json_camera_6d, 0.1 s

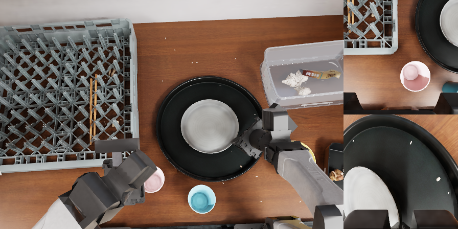R 194 87 885, -22 -14 97, 69 68 25, 4. L -101 193 710, 5 -1 100, 100 -6 -5, 37. Camera 902, -2 -36 -93
{"right": {"position": [0.194, 0.087, 0.885], "rotation": [0.694, -0.718, 0.049, 0.687, 0.681, 0.253], "gripper": 0.004}, "left": {"position": [-0.101, 0.193, 0.710], "rotation": [-0.064, -0.998, -0.003, 0.997, -0.064, -0.049], "gripper": 0.037}}

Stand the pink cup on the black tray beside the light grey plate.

{"right": {"position": [0.194, 0.081, 0.893], "rotation": [0.694, -0.719, 0.042, 0.687, 0.678, 0.262], "gripper": 0.000}, "left": {"position": [-0.101, 0.193, 0.710], "rotation": [-0.064, -0.998, -0.003, 0.997, -0.064, -0.051], "gripper": 0.037}}
